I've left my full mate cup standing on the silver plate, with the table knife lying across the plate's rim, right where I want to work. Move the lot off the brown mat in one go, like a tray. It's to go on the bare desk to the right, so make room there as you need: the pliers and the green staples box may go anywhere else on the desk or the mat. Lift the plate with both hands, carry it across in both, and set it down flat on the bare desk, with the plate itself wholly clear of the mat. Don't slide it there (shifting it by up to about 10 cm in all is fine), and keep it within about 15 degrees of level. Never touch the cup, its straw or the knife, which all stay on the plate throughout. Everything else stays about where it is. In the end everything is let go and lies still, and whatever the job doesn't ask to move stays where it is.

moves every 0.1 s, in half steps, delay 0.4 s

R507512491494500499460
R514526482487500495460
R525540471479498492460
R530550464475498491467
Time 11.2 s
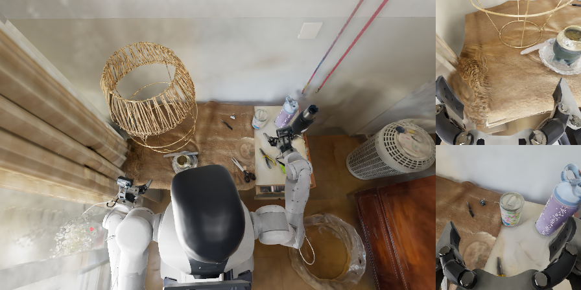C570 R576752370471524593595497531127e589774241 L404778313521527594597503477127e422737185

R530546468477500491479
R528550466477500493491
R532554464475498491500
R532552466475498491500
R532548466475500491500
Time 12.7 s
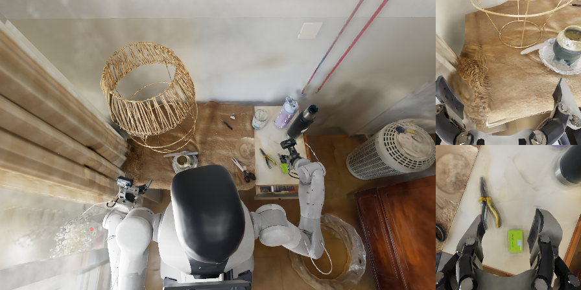C570 R595786346478577560594499535063e604760233 L404778313521527594597503477127e422737185

R530558464475500491500
R521554471481500494500
R514546480487500495500
R510538485490498497500e519470506
R509532489492498499500e521466508
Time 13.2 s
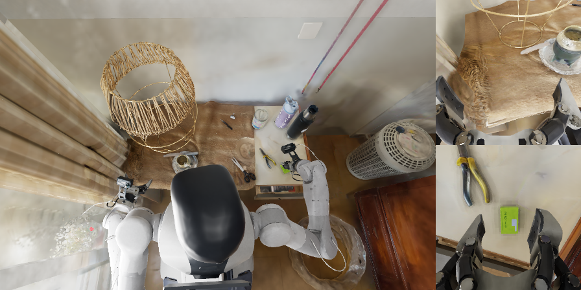C570 R602798338483589543593500537063e611751232 L404778313521527594597503477127e422737185

R509522489494500497500
R503520494
R502516500
R502518500
R502516500
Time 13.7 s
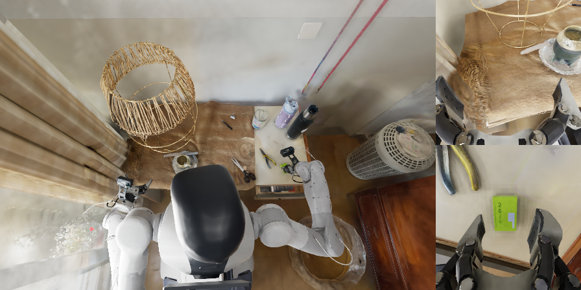C570 R605809333486594532593501537063e615745234 L404778313521527594597503477127e422737185

R500516500e506490503
R500514500e506490503
R502514498
R502508498
hold
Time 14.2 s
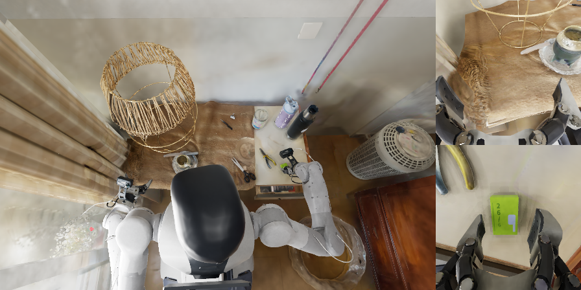C570 R605814333487594531593501537063e615745234 L404778313521527594597503477127e422737185

hold
hold
R502500500500500500460
R502500500500500500460
R502500500500500500460
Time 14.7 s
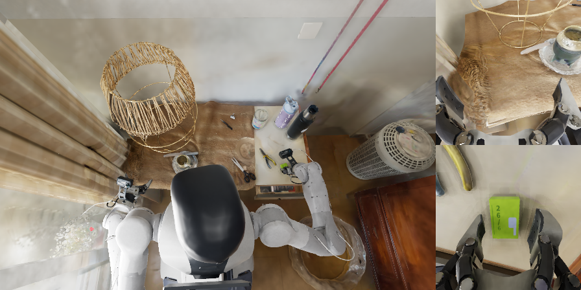C570 R605816332486594531593501537063e616744235 L404778313521527594597503477127e422737185

R500500500500500500468
R500502500500500500469
R500502500500500500469
hold
R500488498
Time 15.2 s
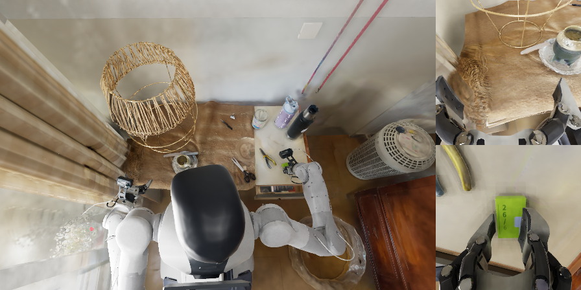C570 R606815333487594531593501537032e616744235 L404778313521527594597503477127e422737185

R500476498
R493458523500504502490
R489448544500510502490
R488462566502512500490
R486488572502514498490
R488500566500514498490
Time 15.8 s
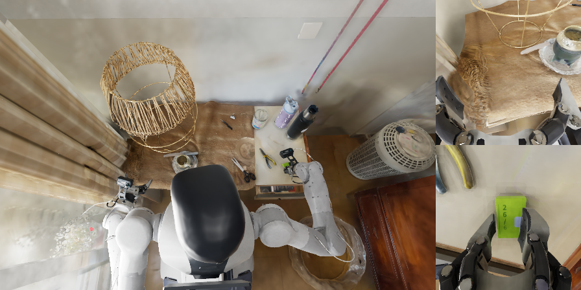C570 R606812333487594530593501536032e617743236 L404778313521527594597503477126e422737185

R483500558500510500471
R495500539500508498471
R497498547500510498471
R489498560500514500490
R477494575502516504490
